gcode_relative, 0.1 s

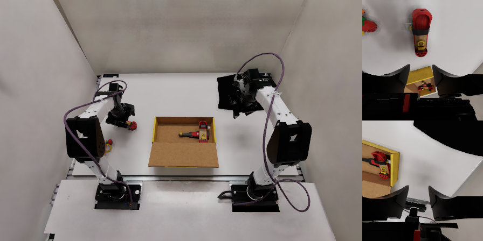R 334 -265 165, 33 10 -94, 27 -96 -1, 55. L 339 293 89, 20 10 -97, 95 -25 17, 69. Camera -209 2 946, 54 2 -84, 1 -100 -2

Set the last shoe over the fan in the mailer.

T1 G91 G1 X0.0 Y0.0 Z0.0 A0.0 B0.0 C0.0 S54.1
T2 G91 G1 X0.5 Y-0.7 Z-2.8 A-0.3 B0.2 C0.0 S69.5
